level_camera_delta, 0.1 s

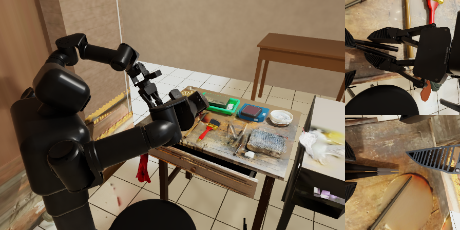R -9 735 1072, -43 77 47, 74 1 67, 26. L -72 654 1091, 47 82 -33, -58 0 -81, 26. Camera 765, 0 53 85, 100 0 0

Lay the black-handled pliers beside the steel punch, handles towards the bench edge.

R501470502501504499474 L500500500
